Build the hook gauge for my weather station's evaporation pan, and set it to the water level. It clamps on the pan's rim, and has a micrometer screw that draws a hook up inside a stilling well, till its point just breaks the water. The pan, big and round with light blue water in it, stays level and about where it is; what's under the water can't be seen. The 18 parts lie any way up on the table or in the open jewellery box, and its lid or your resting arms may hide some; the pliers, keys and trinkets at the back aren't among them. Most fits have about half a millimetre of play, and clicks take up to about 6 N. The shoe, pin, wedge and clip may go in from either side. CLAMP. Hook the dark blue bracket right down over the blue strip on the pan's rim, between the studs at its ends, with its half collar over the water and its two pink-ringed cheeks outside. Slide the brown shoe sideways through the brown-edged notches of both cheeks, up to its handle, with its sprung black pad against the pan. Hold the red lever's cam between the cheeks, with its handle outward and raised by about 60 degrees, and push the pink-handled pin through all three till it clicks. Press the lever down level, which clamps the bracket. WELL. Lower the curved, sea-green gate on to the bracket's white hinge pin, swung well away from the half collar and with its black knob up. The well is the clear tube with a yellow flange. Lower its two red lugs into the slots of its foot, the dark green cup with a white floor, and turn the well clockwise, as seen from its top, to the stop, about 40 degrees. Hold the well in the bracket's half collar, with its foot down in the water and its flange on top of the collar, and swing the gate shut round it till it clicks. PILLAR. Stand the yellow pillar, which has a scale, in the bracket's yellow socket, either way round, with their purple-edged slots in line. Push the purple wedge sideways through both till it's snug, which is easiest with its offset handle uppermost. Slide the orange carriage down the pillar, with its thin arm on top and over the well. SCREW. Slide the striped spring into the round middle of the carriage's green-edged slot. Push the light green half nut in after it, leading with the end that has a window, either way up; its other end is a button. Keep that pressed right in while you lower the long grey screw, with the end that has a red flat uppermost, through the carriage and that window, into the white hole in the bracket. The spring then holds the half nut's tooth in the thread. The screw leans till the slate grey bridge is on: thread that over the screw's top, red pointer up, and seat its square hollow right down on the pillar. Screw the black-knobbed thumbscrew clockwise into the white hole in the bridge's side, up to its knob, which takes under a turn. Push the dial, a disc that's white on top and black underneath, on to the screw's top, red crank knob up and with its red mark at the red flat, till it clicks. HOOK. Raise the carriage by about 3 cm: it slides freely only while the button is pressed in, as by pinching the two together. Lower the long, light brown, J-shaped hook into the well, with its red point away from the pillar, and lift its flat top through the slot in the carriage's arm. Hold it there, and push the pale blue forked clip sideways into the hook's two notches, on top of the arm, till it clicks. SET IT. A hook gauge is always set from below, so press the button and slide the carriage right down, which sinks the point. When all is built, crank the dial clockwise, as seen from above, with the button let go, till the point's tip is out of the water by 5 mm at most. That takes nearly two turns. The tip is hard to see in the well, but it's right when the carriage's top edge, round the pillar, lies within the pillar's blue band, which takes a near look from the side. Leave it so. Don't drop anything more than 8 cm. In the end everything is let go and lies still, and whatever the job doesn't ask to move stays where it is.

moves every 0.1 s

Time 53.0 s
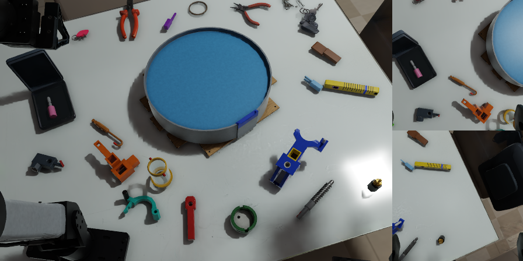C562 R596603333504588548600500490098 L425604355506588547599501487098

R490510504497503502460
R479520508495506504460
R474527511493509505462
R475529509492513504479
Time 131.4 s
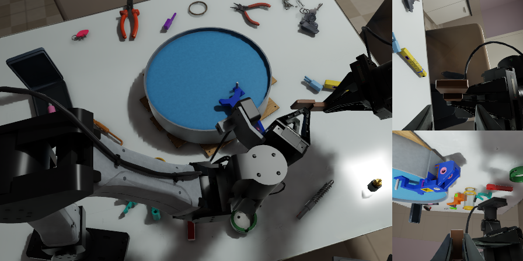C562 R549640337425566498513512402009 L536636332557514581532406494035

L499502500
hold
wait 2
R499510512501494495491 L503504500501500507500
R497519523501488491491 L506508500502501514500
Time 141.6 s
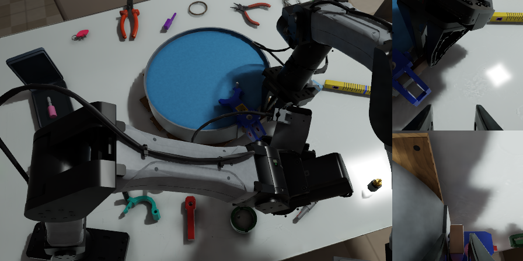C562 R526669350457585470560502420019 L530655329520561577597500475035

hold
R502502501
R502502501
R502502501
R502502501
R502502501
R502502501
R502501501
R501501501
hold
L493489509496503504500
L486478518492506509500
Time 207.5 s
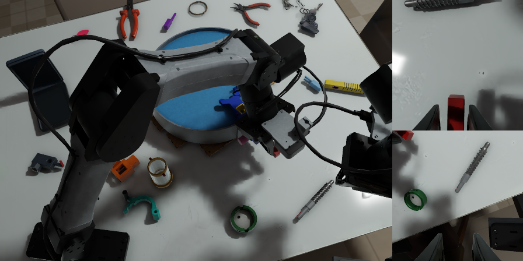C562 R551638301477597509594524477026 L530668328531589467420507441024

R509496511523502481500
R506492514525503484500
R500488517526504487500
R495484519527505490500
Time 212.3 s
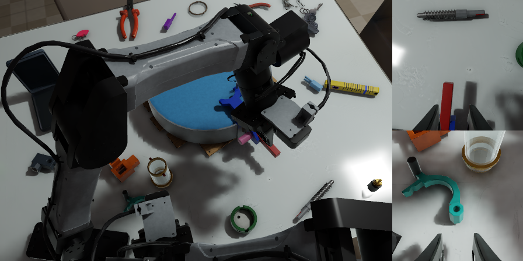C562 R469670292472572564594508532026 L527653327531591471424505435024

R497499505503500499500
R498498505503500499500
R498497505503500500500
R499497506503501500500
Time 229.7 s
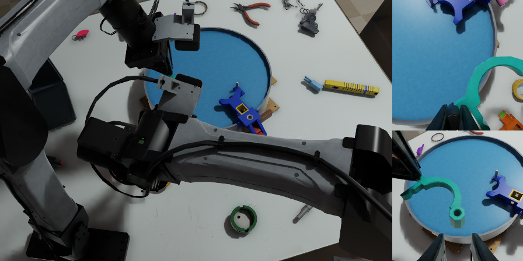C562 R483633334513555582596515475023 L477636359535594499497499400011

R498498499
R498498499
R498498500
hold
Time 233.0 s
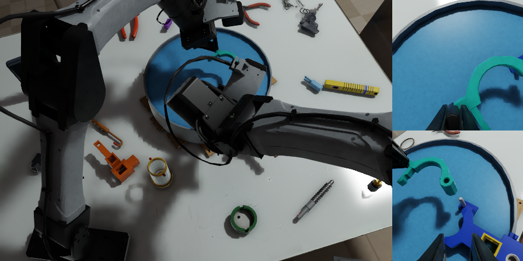C562 R507649353512558580592525469023 L500651386544589510511506401011

L504508493496499499490
L504508493495499499490
L503506494496500499490
L502504496
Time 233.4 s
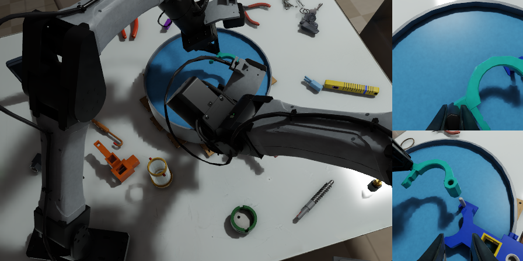C562 R507649353512558580592525469023 L500652385545589508512503401011

L501504497
L500503497
L500503498
hold
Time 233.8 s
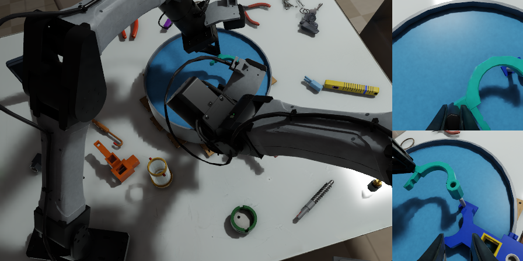C562 R507649353512558580592525469023 L501653384545589507512502401011

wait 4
L499503501
L498505501500499499490
L498506502
L498504503501499498490
L499501504501499497490
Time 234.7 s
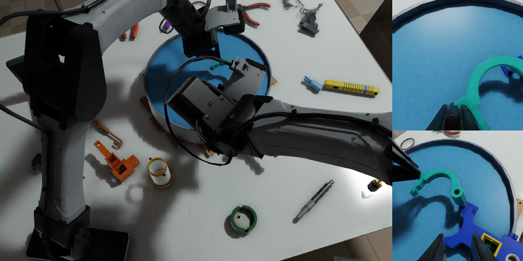C562 R507648353512558580592525469023 L501656383546589505511500401011

L498500503
L496499503
L496499503
L495498504
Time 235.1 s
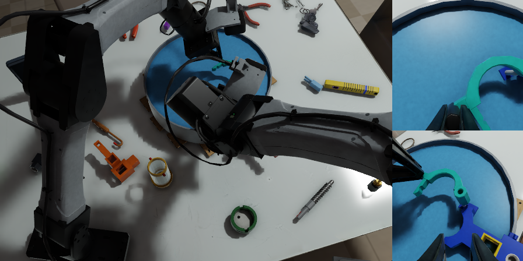C562 R507648353512558580592525469023 L502656383548588505511499401011

L495498504
L496498504
L496498504
L496498503
L496498503
L496498503
L496498503502499502490
L496498503
L497498503
L497498502
L497498502
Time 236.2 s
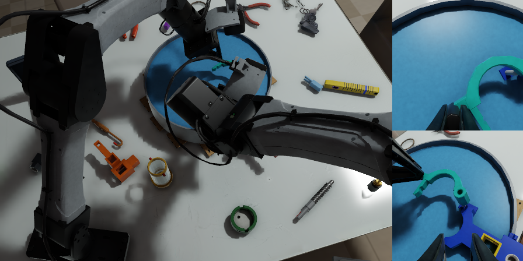C562 R507648353512558580592525469023 L502656383548588505511499401011

L497498502
L498498502
hold
hold
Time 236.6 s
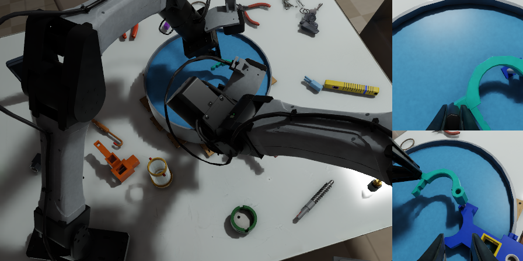C562 R507648353512558580592525469023 L501656383547588506512500401011

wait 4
L503498499
L503498499
L503498499
L502498499
L502498499
L502498499
L502499499
L501500500
L501501500
L500502500
L500503500501501499490
L500505499
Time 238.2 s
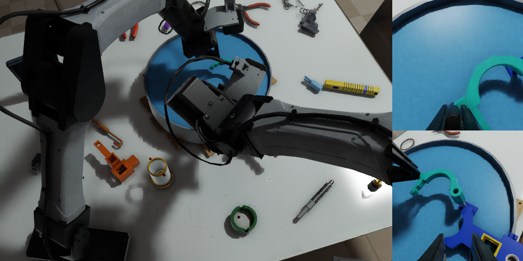C562 R507648353512558580592525469023 L501656384546589507513501401011

L500506499
L499504499
L499502499
hold
hold
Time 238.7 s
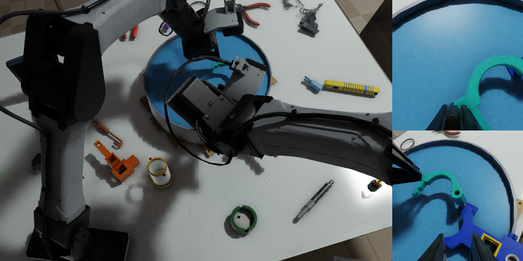C562 R507648353512558580592525469023 L501657384546588507512501401011

hold
hold
hold
hold
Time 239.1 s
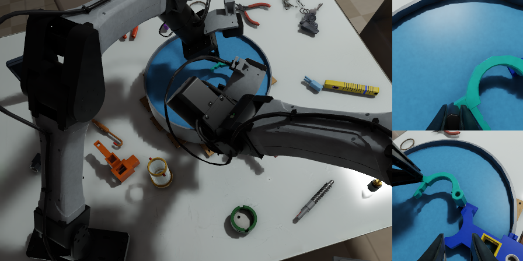C562 R507648353512558580592525469023 L501658384546588507512502401011

hold
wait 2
L501502499
L503505498499500501490
L503505498
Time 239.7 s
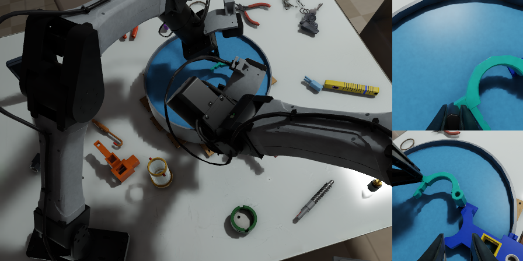C562 R507648353512558580592525469023 L501658384547588508512502401011

L503508498
L503511498
L503513498
L502513499
L500514499
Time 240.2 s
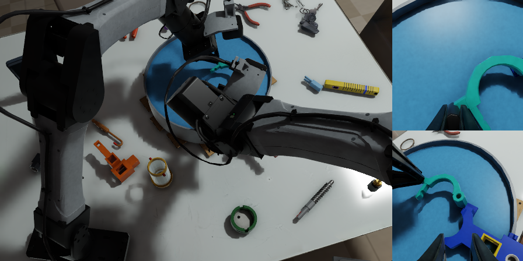C562 R507648353512558580592525469023 L501659384547588508512502401011

L500513499
L500511499
L500509500
L501509499
L501509499
L500509500
L500509499
L501508499
L500508500
L500508500
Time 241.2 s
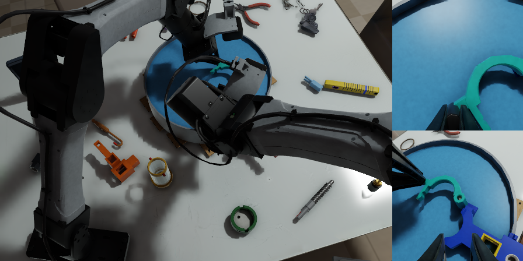C562 R507648353512558580592525469023 L501660384547588508512502401011

L500508500
L500506500
L500504500
hold
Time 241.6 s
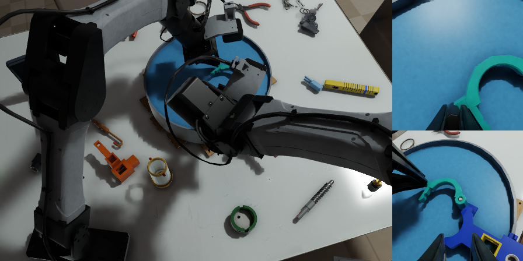C562 R507648353512558580592525469023 L501662384546588507512502401011

hold
L500501500500500500514
L500501500500500500514
L500501500500500500511
L502498499
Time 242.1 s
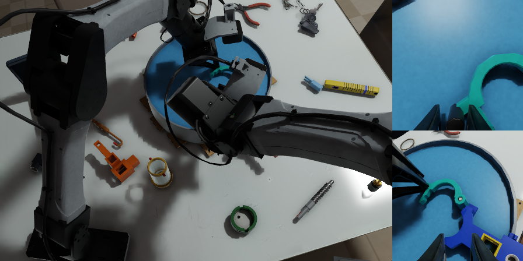C562 R507648353512558580592525469023 L500663384545589507512502401023

L502497499
L502497499
L502497499
L502497499
L502497499
L502497499
L502497499
L502497499
L502497499
L502497499
L502497499
L501497499
L501497499
L501498499
L501497499
L497490498
L492482497
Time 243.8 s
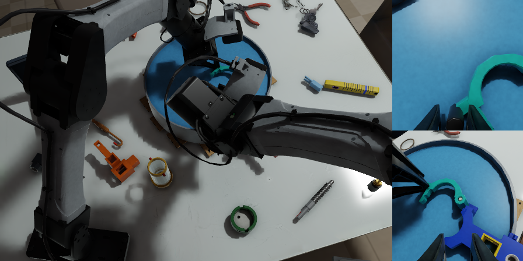C562 R507648353512558580592525469023 L500663383545589506512500401023

L489475497
L487468501
L490472507504500499500
L494478511506500499500
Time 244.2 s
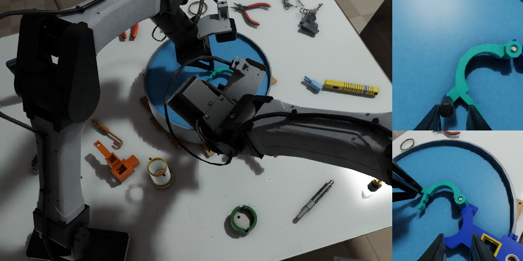C562 R507648353512558580592525469023 L497659380545589502512496401023

L498482512506500499500
L498484511506500500500
L498484511506499500500
L498484511506499500500
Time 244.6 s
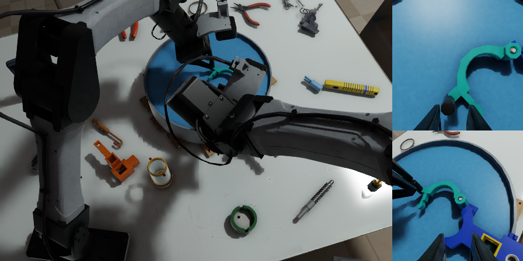C562 R507648353512558580592525469023 L497657381546589503511497401023

L497486510505499500500
L497490508504499501500
L497496505
L497500502
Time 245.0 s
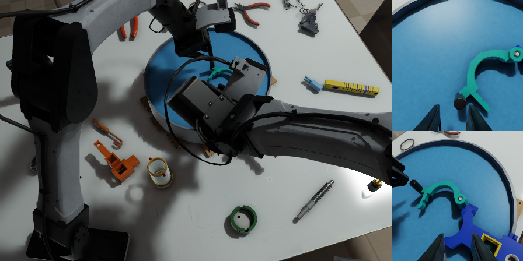C562 R507648353512558580592525469023 L497654383547588506512501401023

L498502500
hold
hold
hold
